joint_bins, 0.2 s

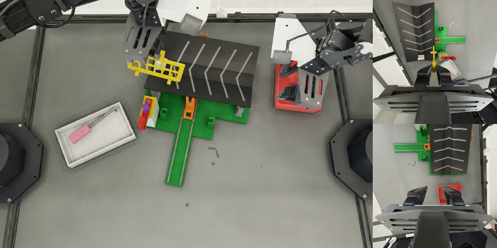R joints -28 -23 36 5 59 -19, 127 -207 184, 7 33 -94, 98 -21 0, 49. L joints 26 14 -19 -8 90 40, 179 58 236, -9 -14 -99, -97 23 6, 9. Camera -146 -1 780, 30 0 -95, -1 -100 0

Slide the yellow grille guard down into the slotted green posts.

128 128 128 128 128 128 207 118 136 118 131 130 118 0
